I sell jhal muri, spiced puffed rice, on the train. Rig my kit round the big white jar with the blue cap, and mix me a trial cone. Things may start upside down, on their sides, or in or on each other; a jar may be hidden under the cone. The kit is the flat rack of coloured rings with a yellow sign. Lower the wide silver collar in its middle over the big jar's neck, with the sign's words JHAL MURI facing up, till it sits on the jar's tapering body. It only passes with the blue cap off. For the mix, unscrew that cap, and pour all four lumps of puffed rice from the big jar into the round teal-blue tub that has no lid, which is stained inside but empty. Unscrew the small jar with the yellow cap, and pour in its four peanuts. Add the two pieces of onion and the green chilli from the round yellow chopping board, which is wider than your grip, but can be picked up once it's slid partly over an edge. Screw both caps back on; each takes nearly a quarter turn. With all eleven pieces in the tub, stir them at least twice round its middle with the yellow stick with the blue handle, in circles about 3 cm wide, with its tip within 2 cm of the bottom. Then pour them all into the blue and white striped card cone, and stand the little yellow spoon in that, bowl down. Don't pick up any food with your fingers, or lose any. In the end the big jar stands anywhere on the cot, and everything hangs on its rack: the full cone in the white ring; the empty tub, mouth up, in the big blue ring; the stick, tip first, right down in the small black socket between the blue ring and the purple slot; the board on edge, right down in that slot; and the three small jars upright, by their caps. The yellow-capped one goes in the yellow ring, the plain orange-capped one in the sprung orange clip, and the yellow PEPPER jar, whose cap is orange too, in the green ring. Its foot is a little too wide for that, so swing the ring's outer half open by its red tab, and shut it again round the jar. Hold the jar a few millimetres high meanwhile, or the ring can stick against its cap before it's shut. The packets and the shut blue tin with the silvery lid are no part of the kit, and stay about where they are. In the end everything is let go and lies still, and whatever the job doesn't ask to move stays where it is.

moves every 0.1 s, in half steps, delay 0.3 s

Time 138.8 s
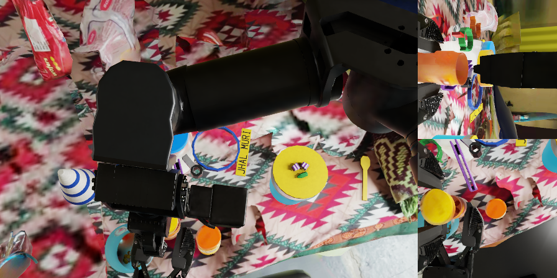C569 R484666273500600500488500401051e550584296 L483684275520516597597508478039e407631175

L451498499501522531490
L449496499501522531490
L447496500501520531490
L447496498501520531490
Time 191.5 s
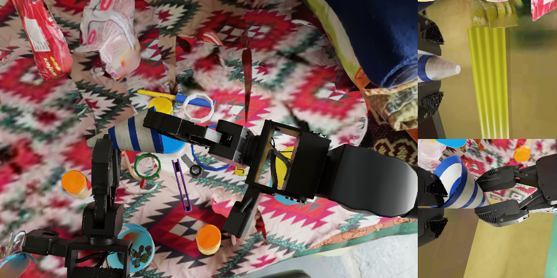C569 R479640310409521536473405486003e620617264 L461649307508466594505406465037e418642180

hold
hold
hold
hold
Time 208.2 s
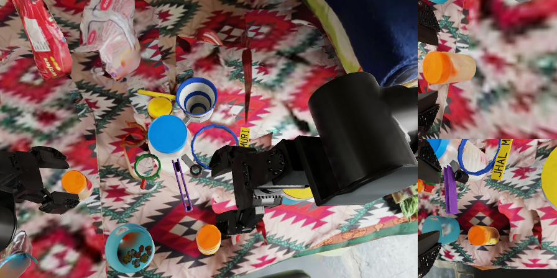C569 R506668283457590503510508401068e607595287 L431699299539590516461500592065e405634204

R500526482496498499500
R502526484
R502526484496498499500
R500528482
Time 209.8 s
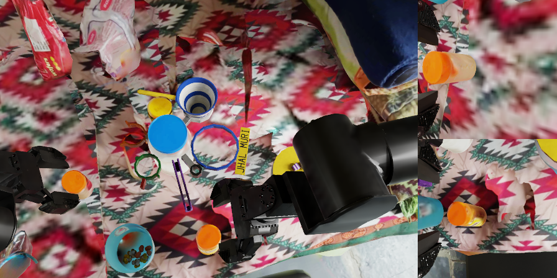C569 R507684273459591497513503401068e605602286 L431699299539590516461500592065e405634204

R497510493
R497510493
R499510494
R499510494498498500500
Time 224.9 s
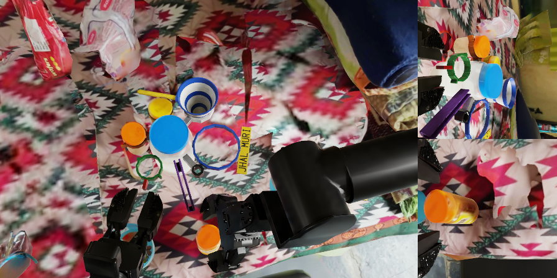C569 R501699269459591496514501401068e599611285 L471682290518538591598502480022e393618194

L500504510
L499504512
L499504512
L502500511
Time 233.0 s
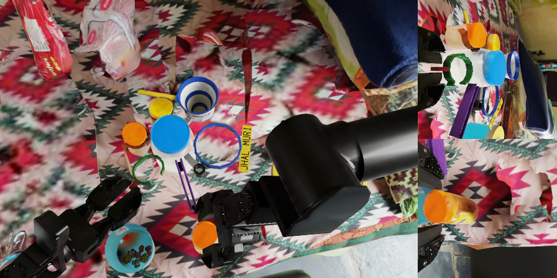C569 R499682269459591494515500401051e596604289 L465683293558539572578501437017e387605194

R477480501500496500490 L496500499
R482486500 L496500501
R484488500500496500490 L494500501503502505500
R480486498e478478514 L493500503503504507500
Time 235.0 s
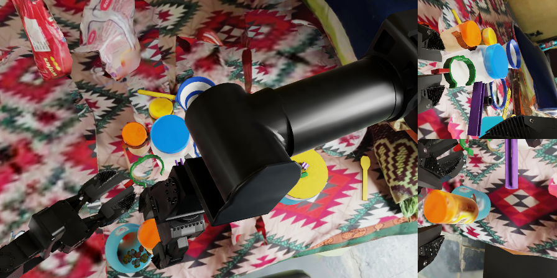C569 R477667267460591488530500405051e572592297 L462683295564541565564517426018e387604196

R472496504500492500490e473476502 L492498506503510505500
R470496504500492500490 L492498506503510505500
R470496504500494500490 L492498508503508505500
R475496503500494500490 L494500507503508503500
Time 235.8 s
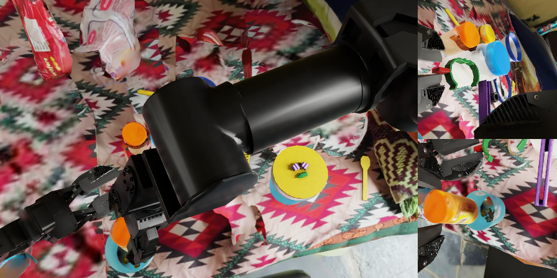C569 R465664268462591483541500409051e561586298 L459684296570543557552524418018e387605198

R475502513500488500490 L491498512502512500500
R484502507500492500490 L494498509502508500500
R489508514500492500490 L493498511502510500500
R494516519500488500490 L493498511502516500500
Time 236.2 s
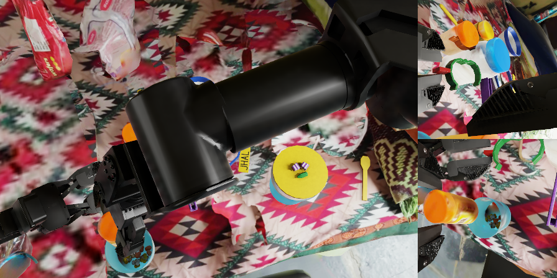C569 R460664270464591479549500413051e557584297 L458684298575544550543525413018e388607201

R492518525500486500490 L490498516502516500500
R493518521500486500490 L490498516500516500500
R496514518500490500490 L493498513500512500500
R503516515500492500490 L495498513502508500500
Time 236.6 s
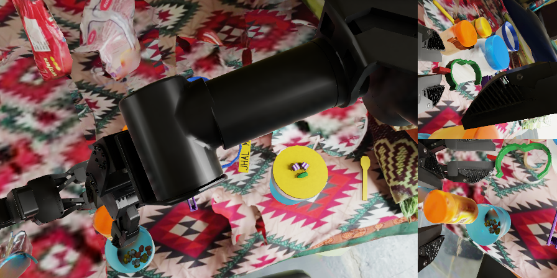C569 R458666273464591477555500416051e555582297 L457684299579543543535525410018e389609204

R504520517500492500490 L495498511500510500500
R506524520500494500490 L495498513500512500500
R506524520500494500490e506520501 L495498513502510500500
R507522514498494500490e506522499 L497498512502510500500
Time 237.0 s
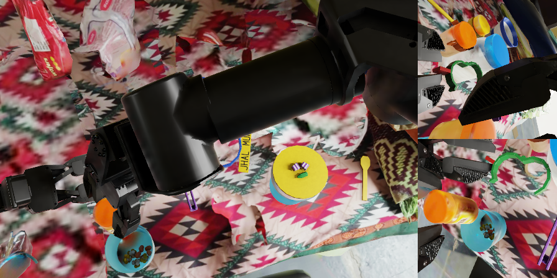C569 R457669277466591474562501422051e555582297 L456684301583544534526525407018e391612210

R506520510498494500490 L498498510500508500500
R504518511 L497498512500508500500
R505514507498498500490 L498498508
R505512505498496500490 L499498506
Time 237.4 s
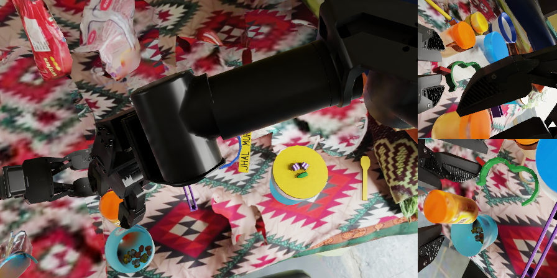C569 R458673281467591473566501425051e556584297 L455684303585544528519525405018e393614214

R506512508
R508512510e508518500
R508510508e510520500
R505510503498498500490
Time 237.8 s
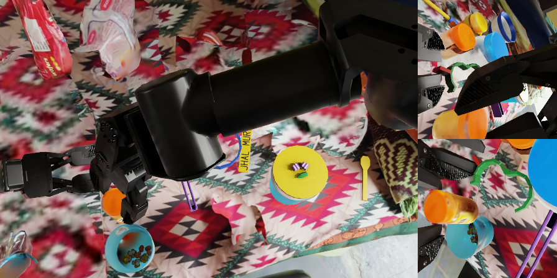C569 R459675283468591472567501426051e556586297 L455684304586544526516525405018e394615216

R503508505
R505508505
R505510505498498500490
R507510506
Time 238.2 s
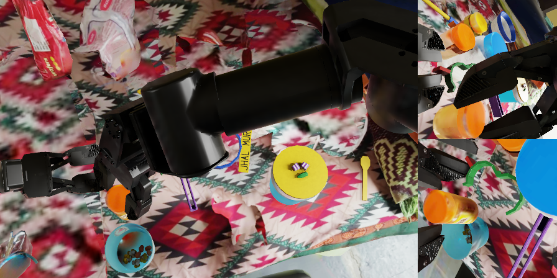C569 R460676284469591472568501427051e558587297 L455683304586544526516525405018e394615216

R507510506
R505510503500498500490
R505510505e506518499
R507510506e508520500
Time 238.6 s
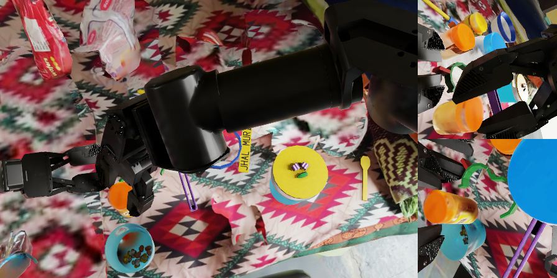C569 R461677286469591471569501427051e558588297 L455683304586544526516525405018e394615216

R505508503498498500490
R503506503
R502506502
R502504498
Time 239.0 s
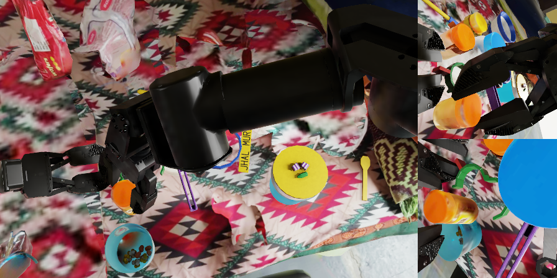C569 R462678287469591471570501428051e559590297 L455683304586544526516525405018e394615216

R500504498
R501504496
R501504496
R501504496
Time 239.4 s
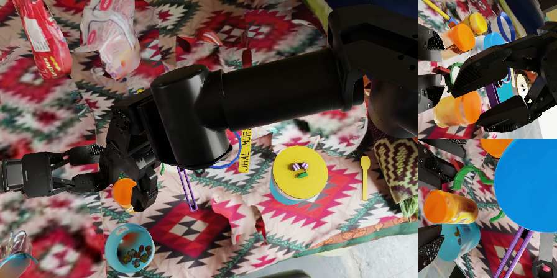C569 R462679288470591471570501429051e559590297 L455683304586544526516525405018e394615216

R501504496
R501502496
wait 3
R508502508
R514502518
R521502527
R513500517
R511500517
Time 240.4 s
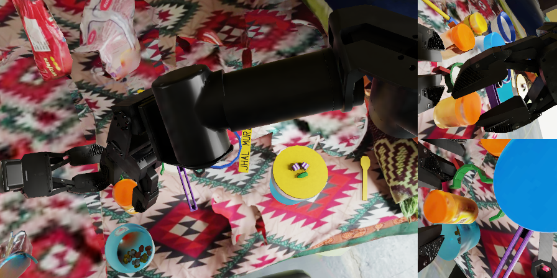C569 R463679288470591470571500429051e560590297 L455683304586544526516525405018e394615216

R512500519
R517500526500500500490
R516498522
R512500521
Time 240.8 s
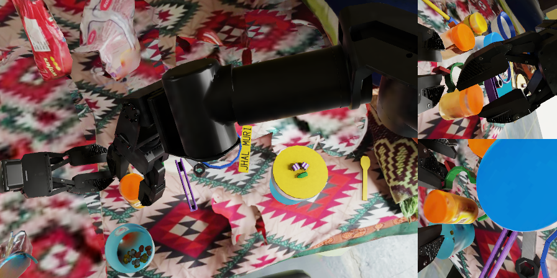C569 R465680291470590470571500429051e562590297 L455683304586544526516525405018e394615216

R510500519e510508500
R511500517
R510500512500500500490
R508500512
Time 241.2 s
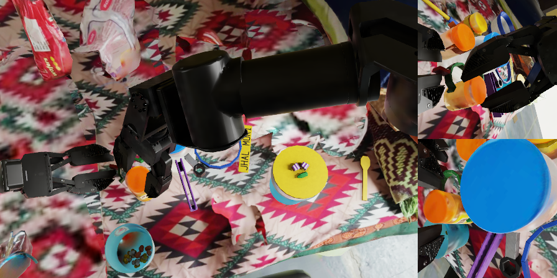C569 R468680295470591470571500430051e564590298 L455683304586544526516525405018e394615216

R508500512
R508500510
R508500510
R508498512
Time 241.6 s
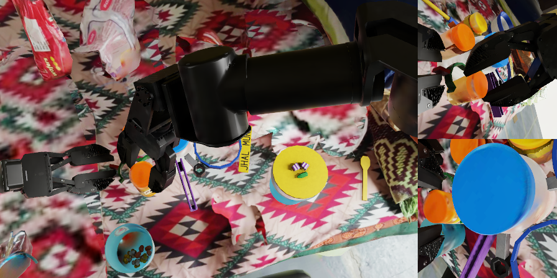C569 R470680297470591470571500430051e566591298 L455683304586544526516525405018e394615216

R507498514
R507498514
R508500512
R508500512500498500490
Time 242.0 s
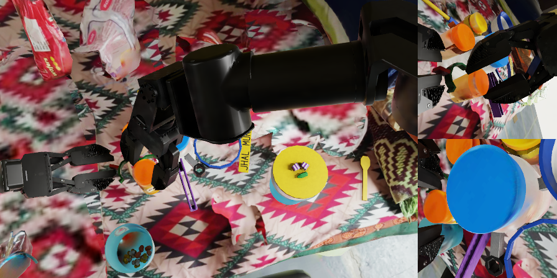C569 R471680298470591470571500430051e567591298 L455683304586544526516525405018e394615216

R508500512
R507500514
R508500512
R506500510e506510499
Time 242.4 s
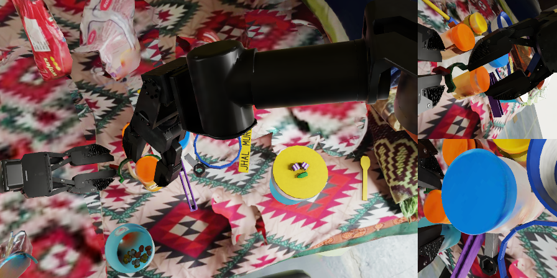C569 R472680300470590469572500431051e567591298 L455683304586544526516525405018e394615216

R505500507e506510499
hold
hold
hold
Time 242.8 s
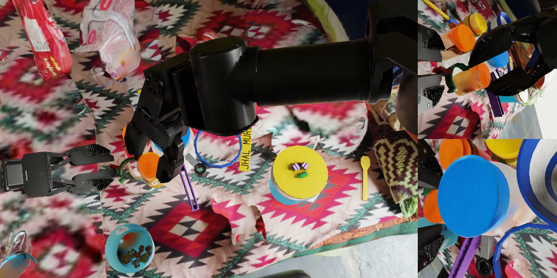C569 R473680301471591470572500431051e568592298 L455683304586544526516525405018e394615216

hold
L508500483500484498500
L515502469500468498500
L522512448498466500500
L527514445496466499500
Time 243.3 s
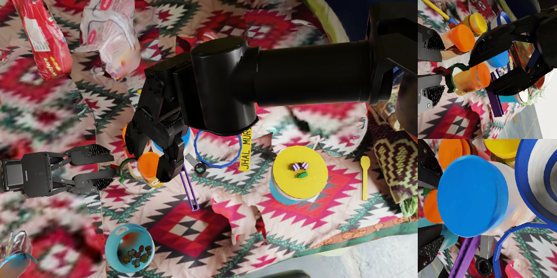C569 R473680301470591469572500431051e568592297 L455682305585542532522527406018e392613212

L531510452496466499500
L532508458496466499500
L535508465498466500500
L536508469498466500500
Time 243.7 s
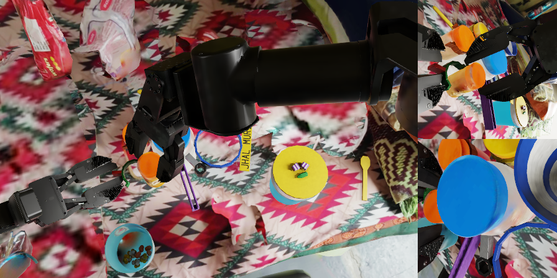C569 R473680301471591469572500431051e568592297 L458683299575542552544527414018e388607202

L539508474496466499500
L540506478497464497500
L539504482498466498500
L540504486498472498500
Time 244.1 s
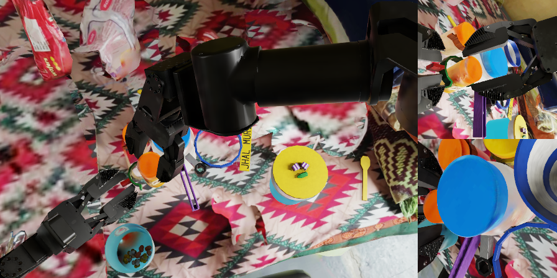C569 R473680301471591469572500431051e568592297 L464683295555542572568527432018e387605195

L533504489497480497500
L528506492497484497500
L524504495498486500500
L524504495498488500500
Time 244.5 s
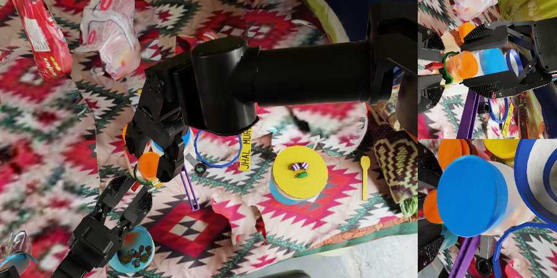C569 R473680301471591469572500431051e568592297 L469683293540542582581527447018e388608195

L522504495498488498500e515532499
L521504497498488498500e517534498
L517502496498490498500
L511502496
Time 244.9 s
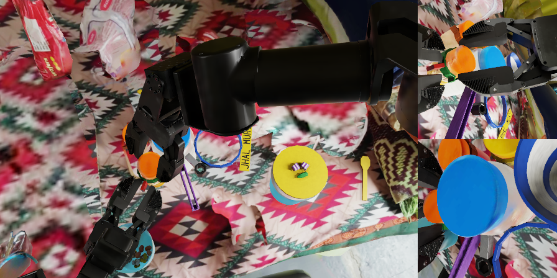C569 R473680301471591469572500431051e568592297 L473683294530542586586527457018e391614197

L507502495
L505502495
L505502495
L505502495
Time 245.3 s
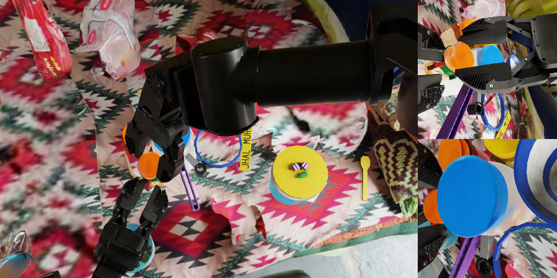C569 R473680301471591469572500431051e568592297 L474683294526542587588526461018e392617197

L505504497
L505504497
L503502497
L503502497
L503502497
L503502497
L503502497
L503502497
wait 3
R500502500 L493498494
R500506500 L488494491
R500506500 L487496495
L489494493
L492492488
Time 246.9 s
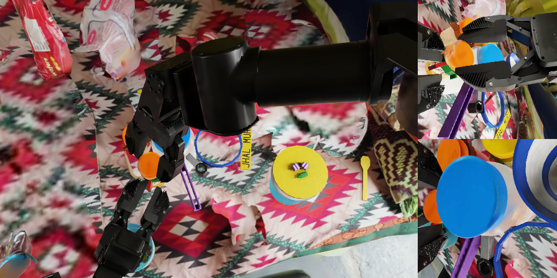C569 R473680302471591469572500430051e568592297 L474683292526542587588525461018e392616196

L493490486
L492490488
L492490492
L492492492
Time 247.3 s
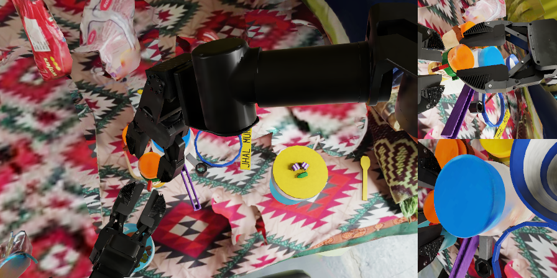C569 R473681302471591470572500430051e568593297 L473682290527542587589525461018e391614195

L494492492
L494494492
L494494492
L494494492
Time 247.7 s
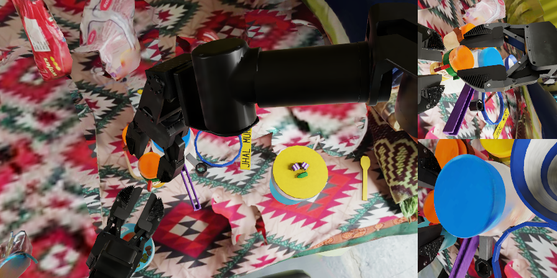C569 R473681302471591470572500431051e568593297 L473680289527542587589525461018e390612194

L494492492
L494492492
L493494494
L493494494
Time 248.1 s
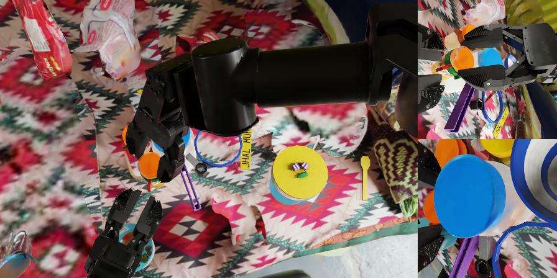C569 R473681302471591470572500431051e568593297 L472679287527542587589525461018e389611193

L492494492
L494494492
L493496494
L494496499
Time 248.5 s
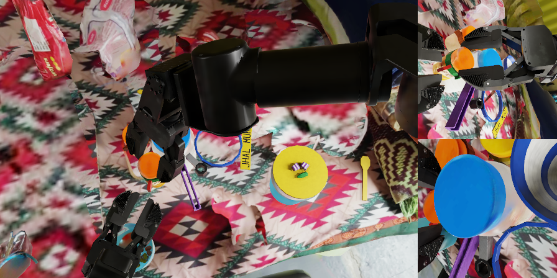C569 R473681302471591470572500431051e568593297 L472678286527542587589525461018e389609192

L496498501
hold
L496498501
L496498501
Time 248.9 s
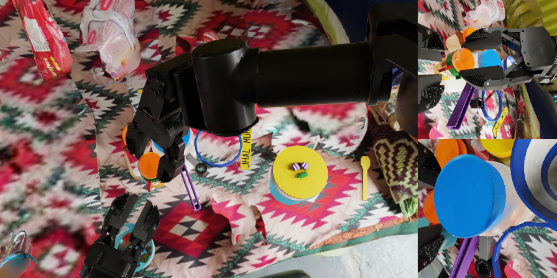C569 R473681302471591470572500431051e568593297 L471677285527542587589525461018e389608191

L496500501
L496500501
L496500501
L496500501
L496500501
L496500501
L496500501
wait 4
R500500500500500500514
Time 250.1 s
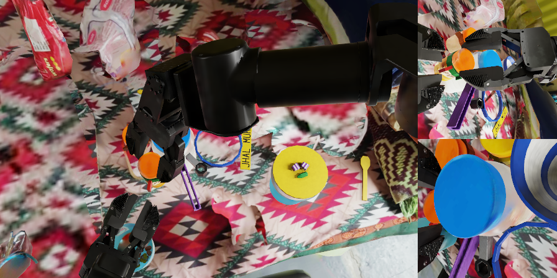C569 R473681302471591470572500431051e568593297 L471677285526542587588525461018e388608191

R500500500500500500512
R500500500500500500510
R502500500500500500505
hold
hold
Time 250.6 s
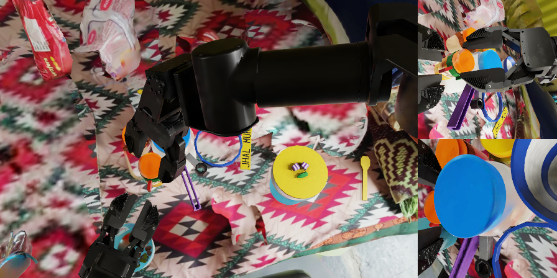C569 R473681301470591469572500431059e568593297 L471677285526542587588525461018e388608191

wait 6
R503488505 L500500498503502503511
R506478508500502500500 L501500496505504503511
R508470510 L501502494503504503509
R506468510500502500500 L502504492501504504500
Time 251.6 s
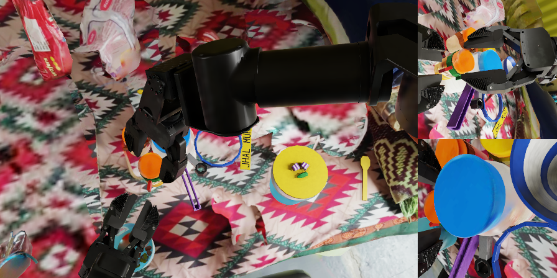C569 R474680302471591469572500431062e569592298 L471677285526541587588527461020e388608191

R506468510 L502502492503504505500
R506470510500502500500 L502502492
R508470510498508498500 L502502492503504503500
R508470508498512498500 L502502492507504506500
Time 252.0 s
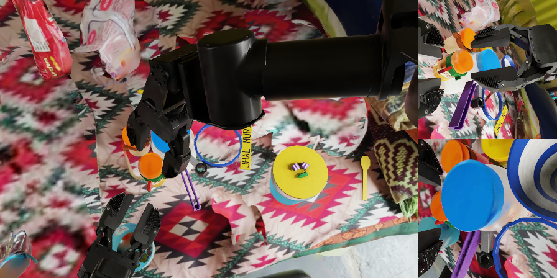C569 R475675303470591470571500430062e571589298 L471676284527539588586531459029e388608191

R508468508500512498500 L502504490507506506500
R509470506500510498500 L503504488505506505500
R509470504498518498500 L503502488507506506500
R511470505497528495500 L503502488508508508500
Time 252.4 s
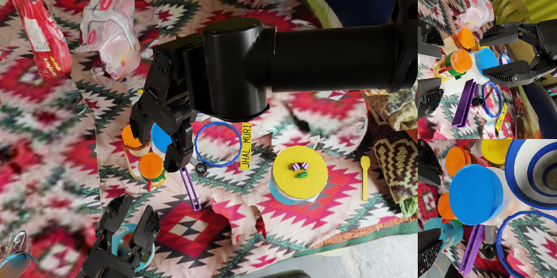C569 R477670305470591471566498425062e573586298 L471676283529536589584535458029e388607190

R510474502497524495500 L501504488507506506500
R512478501497524497500 L501504488507506506500
R520482502497530495500 L503504486508508508500
R516486502499522496500 L502504490506506508500
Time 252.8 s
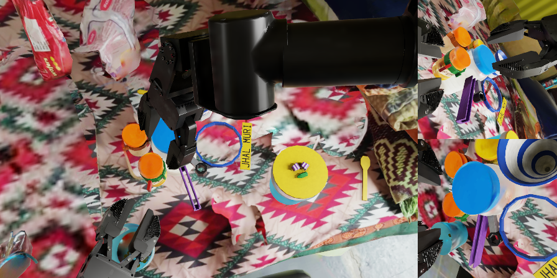C569 R480665305468591474554494416062e576584298 L471676281531532589580542457029e388607189

R517490498497518497500 L502504490505506505500
R525496499497524495500 L502502490507506506500
R528498502497526495500 L505504489508506508500
R525496497497524497500 L507502489508506508500
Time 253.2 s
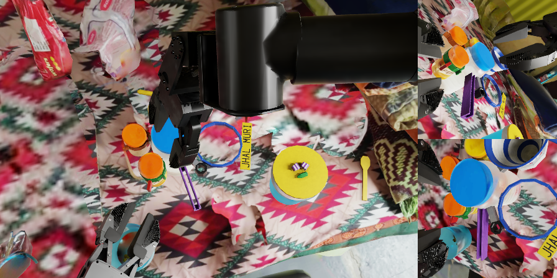C569 R483662306467592478540492409062e579583298 L472676280534529590576547456029e388607189

R527498500497524495500 L508502492507506506500
R527498498495524495500 L508502492507506506500
R517498498497514497500 L508502494503504503500
R518498500498514498500 L510502494503504503500
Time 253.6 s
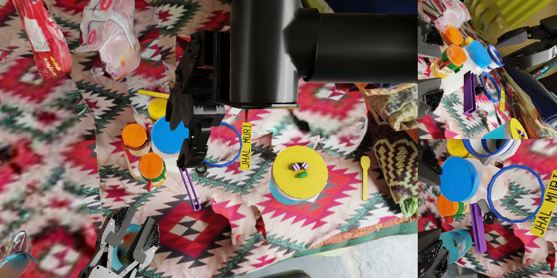C569 R490662307466593483520489403062e583585297 L472676278536525590571555456029e388607188

R525498499497520497500 L510502494507506506500
R529498500497524497500 L512502492509508506500
R518500502498516498500e511488498 L508502494505504503500
R516498500497516497500e511480498 L509502496503504503500
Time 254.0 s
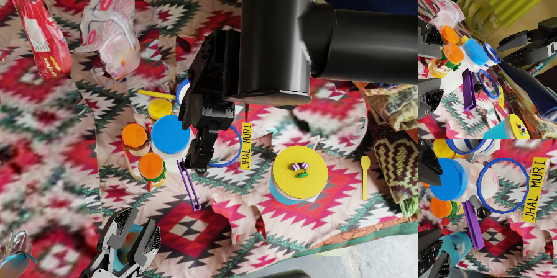C569 R494662306467593485507486401062e585587296 L473676277539522589567560456029e389607188

R526498510499522496500 L513502495505506505500
R531498509497526495500 L513502495506506508500
R520500502497516497500 L511502496505504503500
R520500502498516498500e515474497 L511502496505504503500
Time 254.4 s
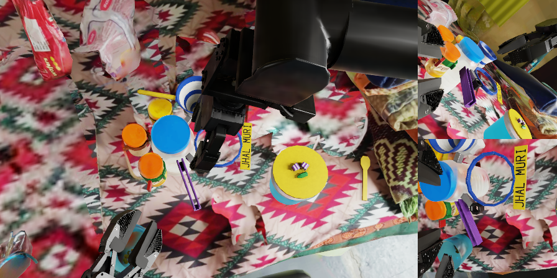C569 R498662306467593487495485401062e588587296 L474676276541520589564563456029e389608188

R524500501497522495500e521466497 L513500495507506506500
R535500510499524494500 L514500493507508506500
R521500507499516496500 L509502496505504503500
R520500504499516496500 L511502496505504503500
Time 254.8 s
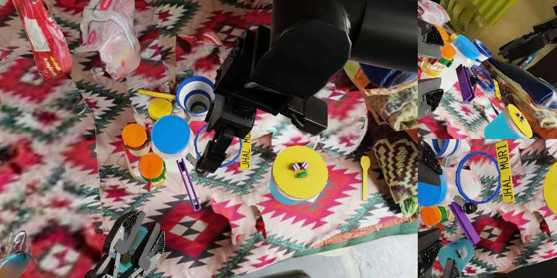C569 R503662306468594491478483404062e592586295 L476676275544517588559569457029e389609189

R522498503497520495500 L515500495507506506500
R532500505497524495500e527478490 L515502495507506506500
R521500505498516498500e520478492 L511502498505504503500
R521500505499516496500 L513500499505504505500
